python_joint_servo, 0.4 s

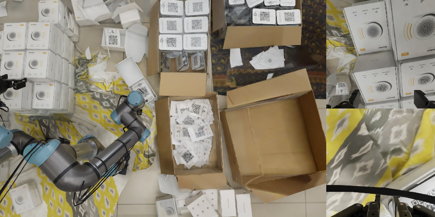R joints 55 -93 133 -130 -90 45, 386 -307 86, 0 0 -100, 98 17 0, 23. L joints 72 -126 111 -103 -81 -15, 375 263 441, 49 1 -87, 1 100 2, 88. Camera 250 -476 1529, 10 2 -100, 18 -98 0
right.servo_j([0.965, -1.619, 2.319, -2.268, -1.571, 0.790])
right.gripper.move(0.023)
left.servo_j([1.264, -2.205, 1.939, -1.791, -1.417, -0.258])
left.gripper.move(0.088)

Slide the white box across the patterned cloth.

right.servo_j([0.979, -1.624, 2.324, -2.268, -1.572, 0.850])
